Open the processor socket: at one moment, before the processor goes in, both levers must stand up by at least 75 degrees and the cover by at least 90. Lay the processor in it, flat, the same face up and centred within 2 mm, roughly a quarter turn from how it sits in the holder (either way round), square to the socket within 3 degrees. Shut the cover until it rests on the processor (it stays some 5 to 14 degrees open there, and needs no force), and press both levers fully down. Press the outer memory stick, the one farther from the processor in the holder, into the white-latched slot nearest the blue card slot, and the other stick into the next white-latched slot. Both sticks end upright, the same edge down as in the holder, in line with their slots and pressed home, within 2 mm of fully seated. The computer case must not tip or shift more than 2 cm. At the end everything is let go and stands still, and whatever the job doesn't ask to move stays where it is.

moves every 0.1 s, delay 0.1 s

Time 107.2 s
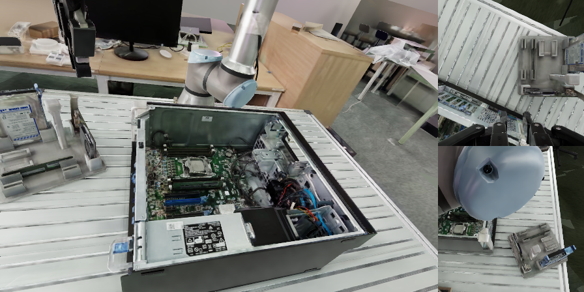C539 R450553346500600501438500578022

R498498500
hold
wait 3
R496507498
R483525493
R465552488
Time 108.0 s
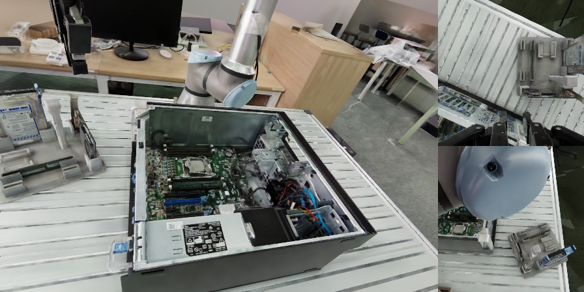C539 R449553345500600501437500578022

R447583485
R434610487
R446593491
R444606497
R447612504
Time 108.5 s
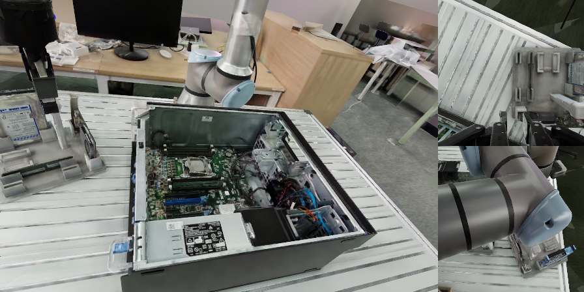C539 R434576341500600500438500578022

R449617510
R462592511
R470582513
R480562512
R487543509
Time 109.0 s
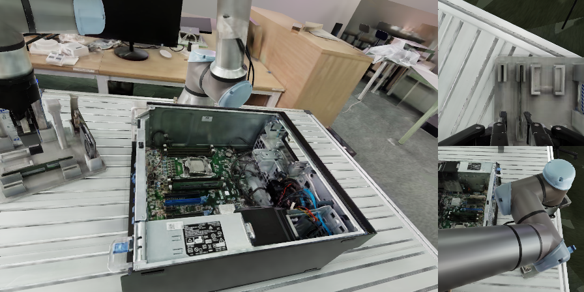C539 R421605343500600500438500578022

R493527506
R497515504
R499508502
R500504502
hold
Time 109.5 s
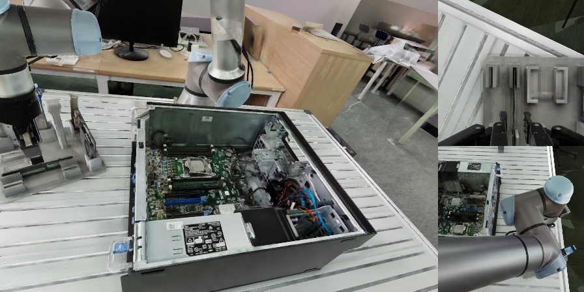C539 R418614345500600500438500578022

hold
R501497500
R500497499
R500497499
R500497499
R499497499
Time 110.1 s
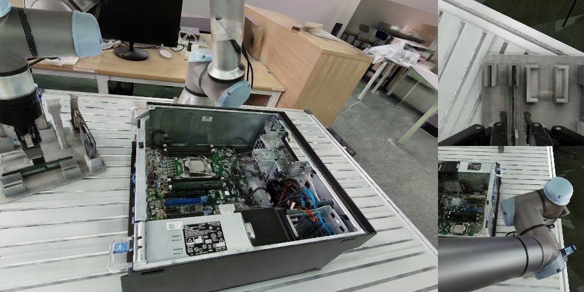C539 R418615345501600501438500578022

R500498499
hold
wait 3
R500504500
R500507500
R500509500
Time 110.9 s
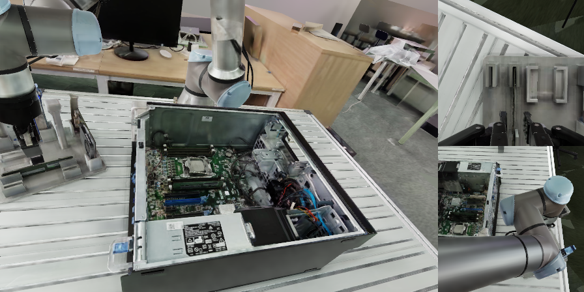C539 R418614345500600500438500578022

R501512501
R501510501
R501510501
R501510501
R501510501
